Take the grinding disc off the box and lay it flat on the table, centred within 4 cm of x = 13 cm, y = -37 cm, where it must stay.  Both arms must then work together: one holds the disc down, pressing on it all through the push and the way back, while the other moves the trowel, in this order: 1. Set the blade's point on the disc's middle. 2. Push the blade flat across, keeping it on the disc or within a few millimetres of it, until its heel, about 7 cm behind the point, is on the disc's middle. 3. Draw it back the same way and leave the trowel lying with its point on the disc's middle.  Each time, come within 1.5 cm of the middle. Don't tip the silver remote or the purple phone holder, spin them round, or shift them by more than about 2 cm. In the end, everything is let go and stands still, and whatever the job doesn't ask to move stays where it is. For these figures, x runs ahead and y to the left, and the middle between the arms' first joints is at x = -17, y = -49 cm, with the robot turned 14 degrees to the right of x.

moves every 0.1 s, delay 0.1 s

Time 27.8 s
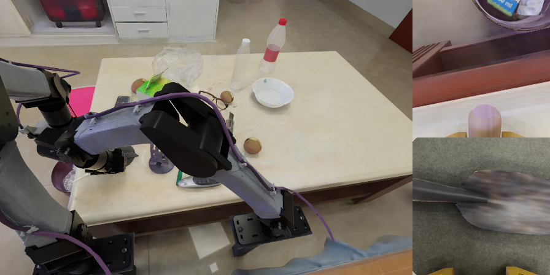C552 R443636331495591541599501512021 L408633341486599500501500600013

R503509498497500498500 L482501487498494501500
R503509498497500498500 L483501488498494500500
R503509498497500498500 L484501487498495500500
R503509498497500498500 L484500487498495500500
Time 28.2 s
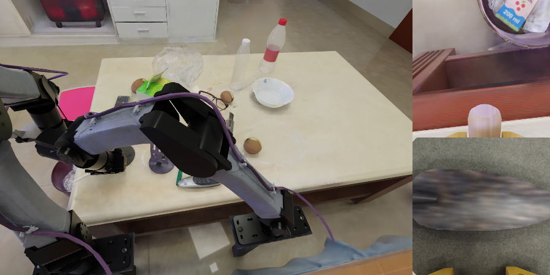C552 R443636331495591541599501512021 L402633338485599498494501600013

R503509498497500498500 L485501487498495500500
R503509498497500498500 L485501487498495500500
R503509498497500498500 L486502488498496499500
R503509498497500498500 L488503489498497499500
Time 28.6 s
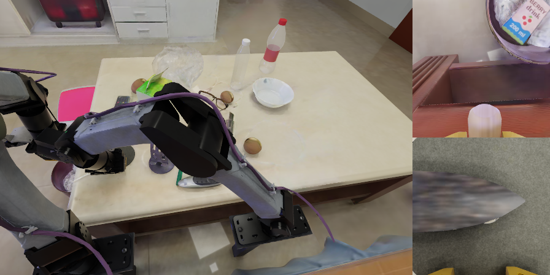C552 R443636331495591541599501512021 L397633335484599497487501599013

R503509498497500498500 L491503491498498499500
R503509498497500498500 L494503493
R503509498497500498500 L496503495
R503509498497500498500 L498503496499500500500
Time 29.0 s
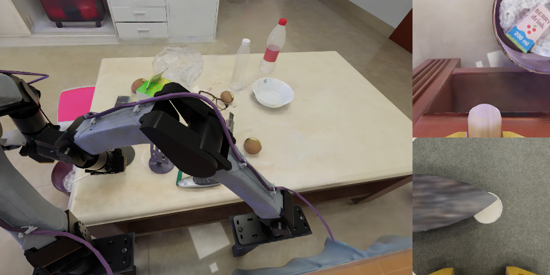C552 R443636331495591541599501512021 L395633333484599496484502599013

R503509498497500498500 L499503496498501499540
R503509498497500498500 L499503496498501499540
R503509498497500498500 L500502497498501499526
R503509498497500498500 L500502497499501499505
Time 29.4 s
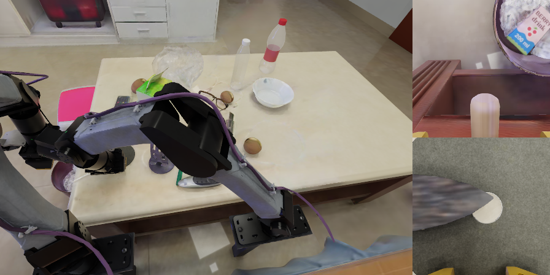C552 R443636331495591541599501512021 L394634332484599495483502599052

R503509498497500498500 L500501497
R503509498497500498500 L500501497
R503509498497500498500 L500501498
R503509498497500498500 L501501499
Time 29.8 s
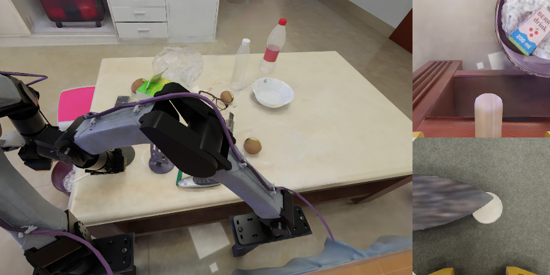C552 R443636331495591541599501512021 L394634332484599495483503599055

R503509498497500498500
R503509498497500498500
R504509498497500498500
R503509498497500498500
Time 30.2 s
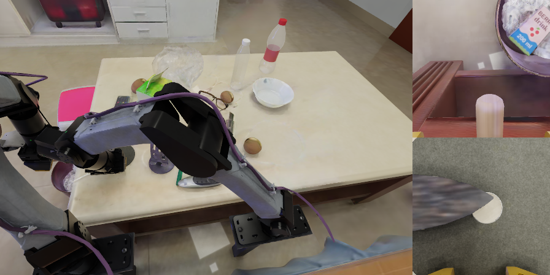C552 R443636331495591541599501512021 L394634332484599495484503599055

R503509498497500498500
R503509498497500498500
R503509498497500498500
R503509498497500498500
R503509498497500498500
R503509498497500498500
R503509498497500498500
R503509498497500498500
R503509498497500498500
R499495499498500501500 L498489504502500501500
R494482501498500503500 L496479507504500502500
R494469500498500503504 L495467506504500502500
R493457500499500504500 L494456505504501502500
R498445500500501503522 L491443504504501502507
R503438499500501501520 L490436502504502502507
R507439498500501499530 L491438498502501501510
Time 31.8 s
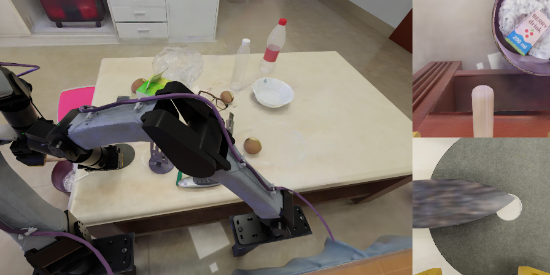C552 R439630331492591540599503512038 L392626333483598496484501599060

R509441497500501498520 L494443495500501500507
R514454496500501497517 L501458492498500498506
R517465496499501496507 L505470490497499497500
R517475497500501496500 L507480490497499498500
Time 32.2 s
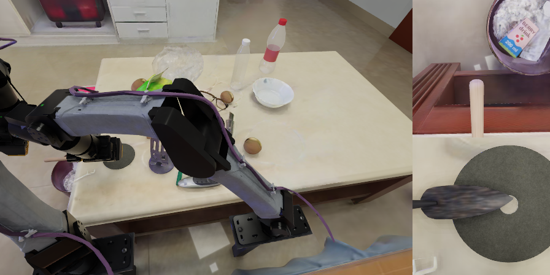C552 R439620330493592539599502512067 L389614333483598496484502599069

R512475498 L505484494
R507474500 L502484498
R505474500 L500484500
R504474500 L499484502503500502500
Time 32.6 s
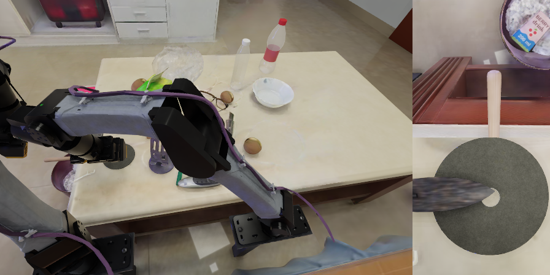C552 R441620330497592538599498512069 L391613331486599492484506599070

R504475500 L499484502503500502500
R504476501 L499486502503500502500
R503479501 L500488501
R502480501501500503500 L500492500
